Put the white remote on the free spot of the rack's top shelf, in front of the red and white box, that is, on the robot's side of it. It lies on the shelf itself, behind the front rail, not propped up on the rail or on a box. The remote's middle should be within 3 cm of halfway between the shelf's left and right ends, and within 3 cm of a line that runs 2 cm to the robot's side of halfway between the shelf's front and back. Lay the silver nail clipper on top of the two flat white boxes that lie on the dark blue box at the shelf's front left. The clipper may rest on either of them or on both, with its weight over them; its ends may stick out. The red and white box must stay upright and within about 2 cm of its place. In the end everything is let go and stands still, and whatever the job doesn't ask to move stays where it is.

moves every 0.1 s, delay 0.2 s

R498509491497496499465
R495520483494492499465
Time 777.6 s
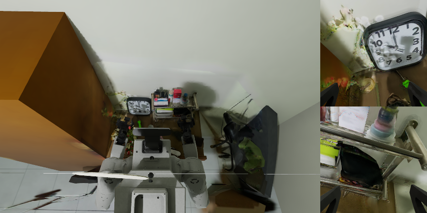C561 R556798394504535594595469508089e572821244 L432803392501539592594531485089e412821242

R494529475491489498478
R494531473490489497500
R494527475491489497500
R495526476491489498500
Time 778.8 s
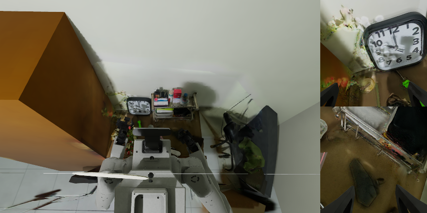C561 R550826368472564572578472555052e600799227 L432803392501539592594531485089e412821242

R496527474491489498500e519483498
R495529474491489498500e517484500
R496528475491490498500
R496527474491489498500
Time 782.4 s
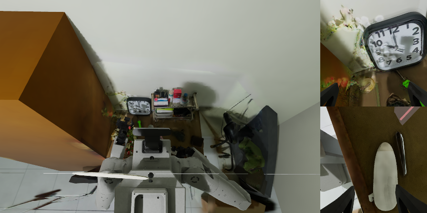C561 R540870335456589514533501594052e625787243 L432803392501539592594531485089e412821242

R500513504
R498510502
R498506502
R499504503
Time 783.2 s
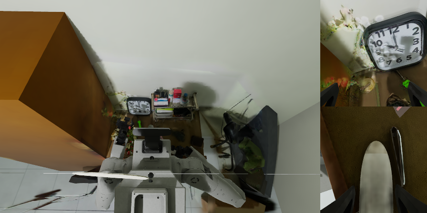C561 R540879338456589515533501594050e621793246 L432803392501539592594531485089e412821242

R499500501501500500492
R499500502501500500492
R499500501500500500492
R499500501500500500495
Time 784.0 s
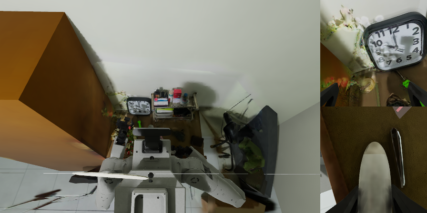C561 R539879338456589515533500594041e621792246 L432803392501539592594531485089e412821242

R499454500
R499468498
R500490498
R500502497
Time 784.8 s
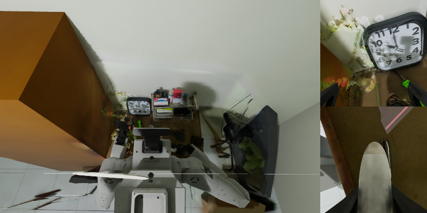C561 R540865340457589516533499594041e625788247 L432803392501539592594531485089e412821242

hold
R499489508501498500500
R499478516502497500500
R499463530505496500500
R500454539507495499500
R501451542507494498500
R500450541506494499500
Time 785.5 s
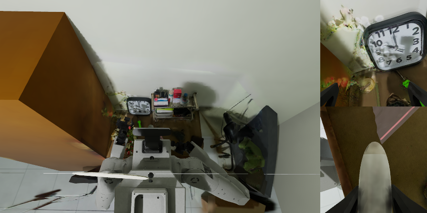C561 R538854347455588516529497596041e627788253 L432803392501539592594531485089e412821242

R500450541506494499500
R501451541507494499500
R500450541507494499500
R500449541507495499500
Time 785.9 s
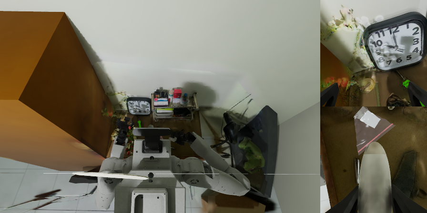C561 R538838360455587518522492597041e630788266 L432803392501539592594531485089e412821242

R500447542507495499500
R499445543507494499500e502496548
R500442546507493498500e500495552
R500438550507493498500e498494557
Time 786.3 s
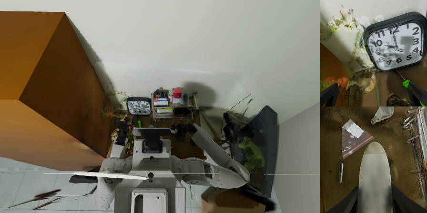C561 R537820374454586521514484598041e632787281 L432803392501539592594531485089e412821242

R500435556508493498500e496492562
R500429561509492499500e493490567
R500441550508494499500e494491555
R500437556508493499500e491490561
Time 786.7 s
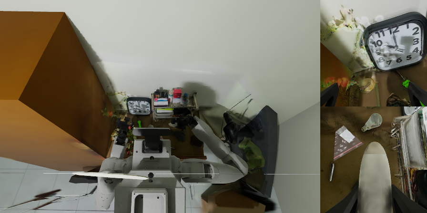C561 R537807384453586521508481598041e632785294 L432803392501539592594531485089e412821242

R498434561509492499500e487489566
R498447550507494499500e488492554
R498444557508494499500e485489559
R498441564509493499500e482486564
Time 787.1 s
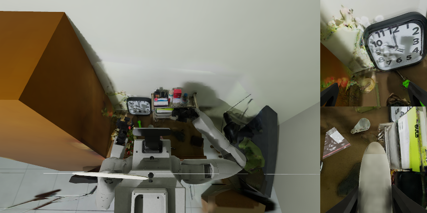C561 R537797394453586522503477597041e631784305 L432803392501539592594531485089e412821242

R499453552507495499500e486487551
R499466546506496499500e488489541
R499479538505497500500e490492530
R499490528504498500500e492496519
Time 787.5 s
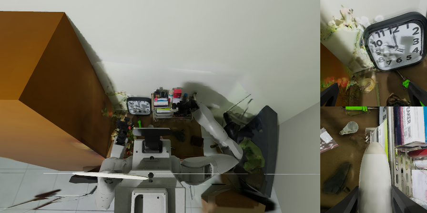C561 R536785409452585524497472596041e627781318 L432803392501539592594531485089e412821242

R500498517
R500503510
R499502509
R499500509502499500500
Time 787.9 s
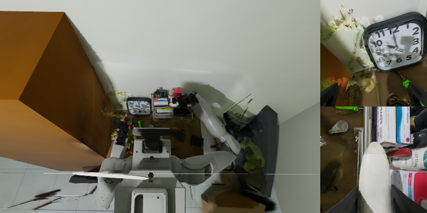C561 R536784416452584525496470595041e624780325 L432803392501539592594531485089e412821242

R500500510
R500500509
R500499507e501495504
R500499504e503495502
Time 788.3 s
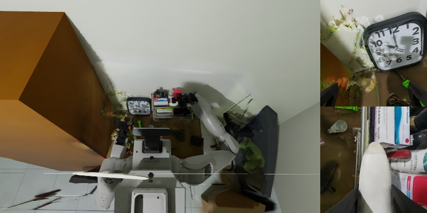C561 R536784419452584525495469595041e623781326 L432803392501539592594531485089e412821242

R502497502
R502497502
R502497502
R502497501
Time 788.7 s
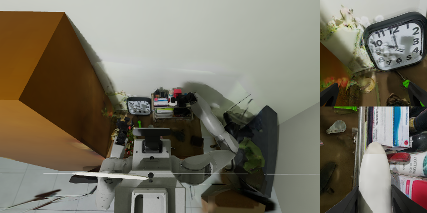C561 R535785420451584524494469595041e623780327 L432803392501539592594531485089e412821242

R502497501
R502498502
R502498502
R502497502
R501497501
R501497501
R502498501
R502498502
R504507509501503496500
R505514514501506493500
R504514516501506493500
R502505510501503497500
R500503507
R501506505
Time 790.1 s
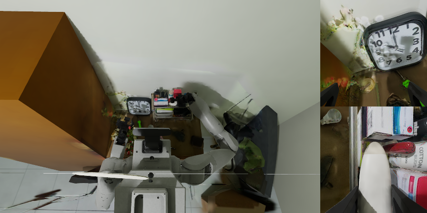C561 R537791423460588526497470595041e622780328 L432803392501539592594531485089e412821242

R500509504
R500509503501501499500
R499508503
R499507503
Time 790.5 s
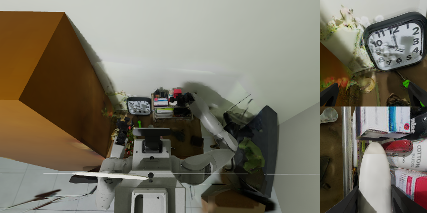C561 R537793425460587528498469595041e621781329 L432803392501539592594531485089e412821242

R499507503
R500507504
R500504503500501500514
R500502501500501500507
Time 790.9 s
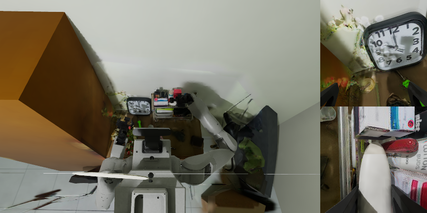C561 R536795425461587529498468595041e621782329 L432803392501539592594531485089e412821242

R501503501
R501503501
R501503500
R501503500
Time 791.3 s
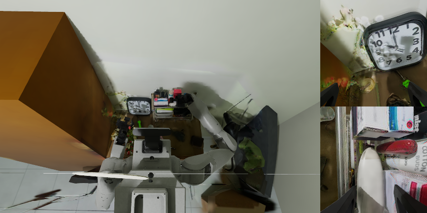C561 R536795426460587529499468595048e620782329 L432803392501539592594531485089e412821242

R501503500
R501503500
R501503500
R501502500
R501502500
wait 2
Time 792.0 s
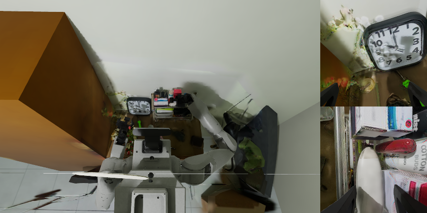C561 R536795426460587530499467594048e620782329 L432803392501539592594531485089e412821242

R500496499
R500490498
R501479493
R500470490
R500466480
R503466471
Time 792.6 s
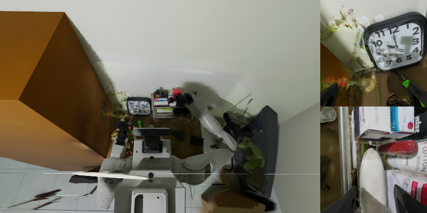C561 R535792423461588528499469595048e622781328 L432803392501539592594531485089e412821242

R503483463
R502500462499500500500
R501511460497500500500
R501508473
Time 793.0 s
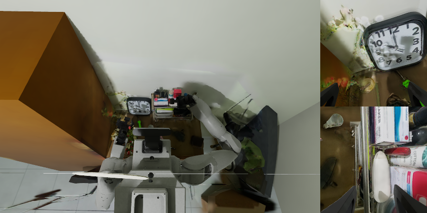C561 R536783413460587530499467594048e626777325 L432803392501539592594531485089e412821242

R501511477498501501495
R501516478499502502495
R502526471497502501492
R500521475496500501493
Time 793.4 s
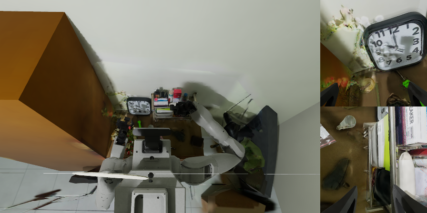C561 R536787403459587529501469595044e630778316 L432803392501539592594531485089e412821242

R500520480497501501500
R501521483498502502500
R501529477496502502500
R499523480496500501500
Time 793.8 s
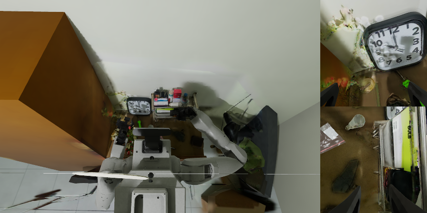C561 R536796395458587526504473596036e632780307 L432803392501539592594531485089e412821242

R499521482497500501500e499509480
R501521483499502502500e499509477
R499530478497502502500
R497527477496500501500
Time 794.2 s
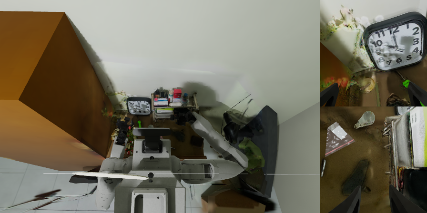C561 R537806388458587525508476597036e633782298 L432803392501539592594531485089e412821242

R499523481497501502500
R499521483498501502500
R499529478496502502500
R498522481496500502500
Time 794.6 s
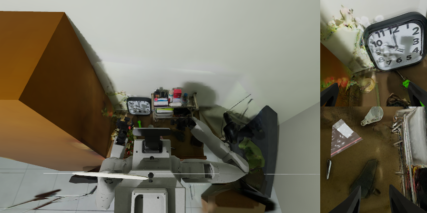C561 R537817381457587523510480597036e633784289 L432803392501539592594531485089e412821242

R499521483497501502500
R499522484498502502500
R499528479497502502500
R497522482497500502500
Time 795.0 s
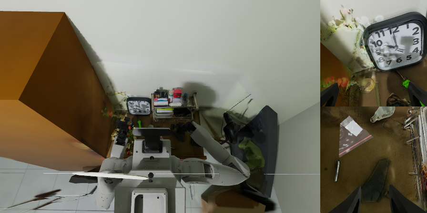C561 R537826374456588519511484598036e633785283 L432803392501539592594531485089e412821242

R498521484497501503500
R499522485498502503500
R500529480497502502500
R497521482496501502500
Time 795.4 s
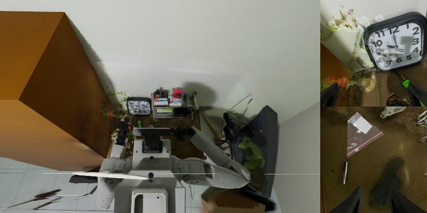C561 R537837367453587517514488598036e632786275 L432803392501539592594531485089e412821242

R498520485497501502500e493507484
R499522485498502502500e493507481
R499528481497502502500
R497522482497501502500
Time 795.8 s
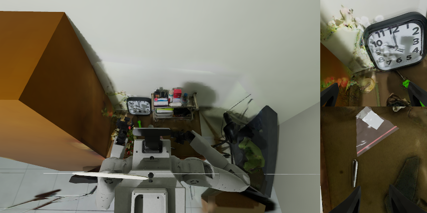C561 R537846360452586514516493599036e631788269 L432803392501539592594531485089e412821242

R499516489499501502500
R500513493500501502500
R500512493499501501500
R499511493
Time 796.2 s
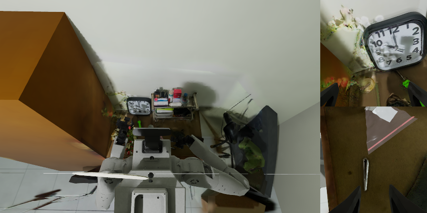C561 R536856353449586511517498598036e629789263 L432803392501539592594531485089e412821242

R498507496500501501500
R498505497
R499504498499501501500
R499504499
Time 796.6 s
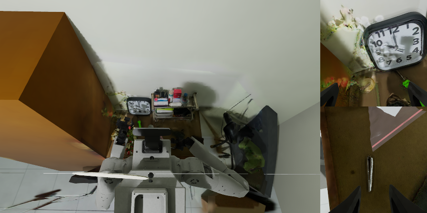C561 R537860350449586510519499598036e628789260 L432803392501539592594531485089e412821242

R499504499
R499504497
R499502499
hold
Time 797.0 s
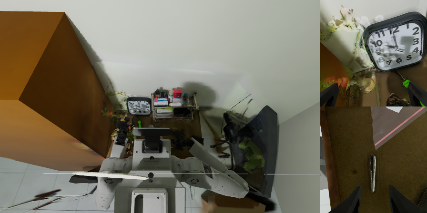C561 R537863348449586510519500598036e628790259 L432803392501539592594531485089e412821242

R499497503
R499497503
R499497503
R499497503
R499497504
R499498503
R499498502
R499498501
R500499502
R500499502
R500499502
R500499502
R500499502
R499498502
R499498502
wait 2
R494507503
R487514504
R482523505
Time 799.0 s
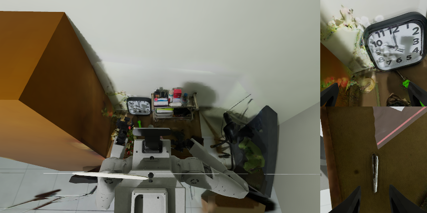C561 R536864348449586510519500598036e627791259 L432803392501539592594531485089e412821242

R482528507
R489525507
R495519505
R500513503
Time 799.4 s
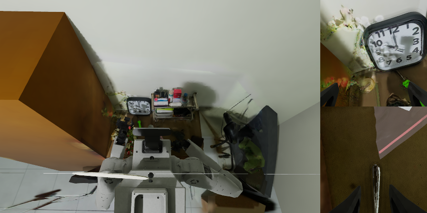C561 R529875349449585509519501598036e621798260 L432803392501539592594531485089e412821242

R500510502
R501507502
R501504502
R500502501500500501495
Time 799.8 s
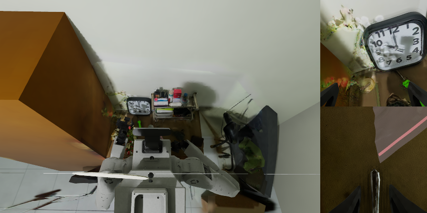C561 R530879350449585510520500598036e618800260 L432803392501539592594531485089e412821242

R500501500500500501495
R500501500499500500492
R500500499500500500492
R500500500500500500492
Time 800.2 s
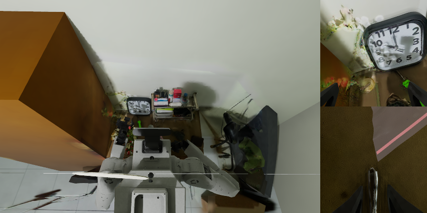C561 R530879350449585510519500598029e618800260 L432803392501539592594531485089e412821242

R500500499499500500492
R500500500500500500492
R500500500500500500492
R500500499499500500494
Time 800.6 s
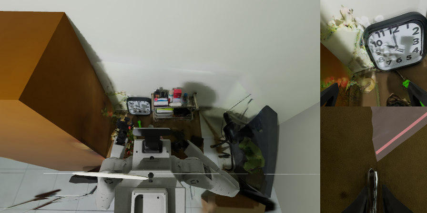C561 R530879350449585510519500598017e618800261 L432803392501539592594531485089e412821242

R500500499500500500495
R500499500500500500495
R500500499499500500495
R500493499500500500506
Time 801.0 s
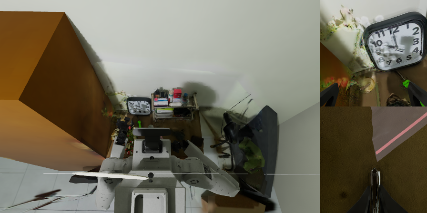C561 R530879350449585510519500598012e618800261 L432803392501539592594531485089e412821242

R500486500
R500469498
R500455499
R502469498
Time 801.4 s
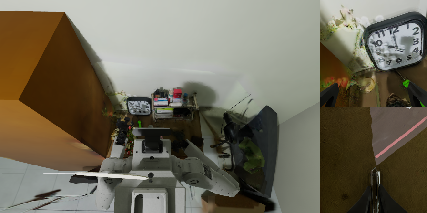C561 R528874351449585511520499598012e619799261 L432803392501539592594531485089e412821242

R502490498
R502503496
R500502496
R500500498
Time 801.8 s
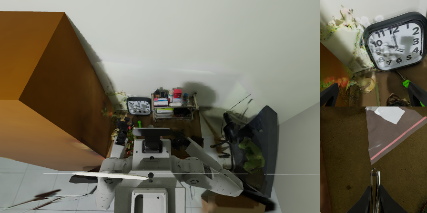C561 R530865352449585512519498598012e622796261 L432803392501539592594531485089e412821242

hold
hold
R498488506500499500500
R495476513502498500500
R492460525505498500500
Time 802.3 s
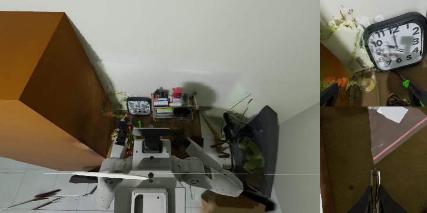C561 R529865350449586510519500598012e623796263 L432803392501539592594531485089e412821242

R491450533506498500500
R492447535506498500500
R491447535506497500500
R491447533506497499500
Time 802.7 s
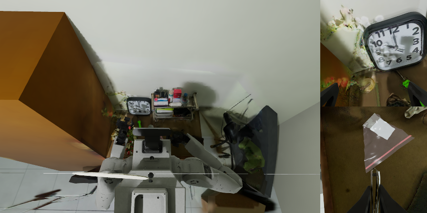C561 R525849360448585512517496599012e623797270 L432803392501539592594531485089e412821242

R491446534507498499500
R491446534507497500500
R491447533506497500500
R491447534506498499500
